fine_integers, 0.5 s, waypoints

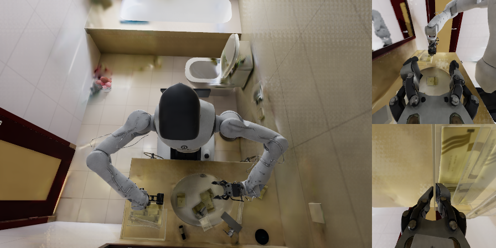R 400 -247 35, 3 0 -100, 100 1 3, 4. L 326 181 237, 9 -99 14, -99 -10 -3, 71. Camera 387 19 1372, -39 -1 -92, -3 100 0
40041,-24658,3457,21944,22140,364,441,32593,18134,23695,11514,-10851,13719,7068

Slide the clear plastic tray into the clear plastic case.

40908,-24503,3374,22076,22159,179,1574,32576,18122,23668,11519,-10834,13712,7198
